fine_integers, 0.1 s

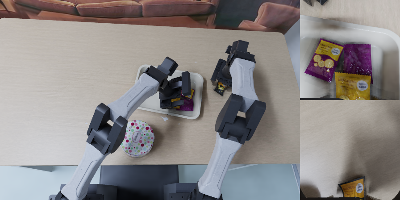R 484 -383 24, 28 -14 -95, -43 -90 1, 60. L 414 -146 16, -3 -57 -82, -100 5 0, 73. Camera 51 -35 838, 41 -2 -91, -1 -100 2
48390,-38303,2383,29555,-6643,4712,5953,41409,-14581,1650,18222,-19174,5684,7271

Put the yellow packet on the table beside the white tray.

48390,-38303,2368,29555,-6644,4709,5931,40719,-14842,1084,18247,-19119,5420,7272
